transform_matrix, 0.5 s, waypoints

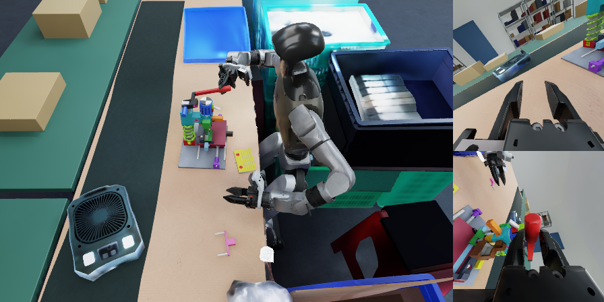R 236 -85 244, 33 94 -5, 25 -3 97, 20. L 229 252 108, 96 -26 -12, -29 -86 -42, 35. Camera 260 737 948, -3 -61 -79, -100 5 0
right matrix: -0.911 0.246 0.330 0.236 0.332 -0.034 0.943 -0.085 0.243 0.969 -0.051 0.244; gripper: 0.020
left matrix: -0.009 -0.289 0.957 0.229 -0.436 -0.860 -0.264 0.252 0.900 -0.420 -0.119 0.108; gripper: 0.035

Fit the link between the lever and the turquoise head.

right matrix: -0.911 0.246 0.330 0.236 0.332 -0.034 0.943 -0.085 0.243 0.969 -0.050 0.244; gripper: 0.000
left matrix: 0.321 -0.035 0.947 0.189 -0.108 -0.994 0.000 0.339 0.941 -0.102 -0.322 0.053; gripper: 0.036
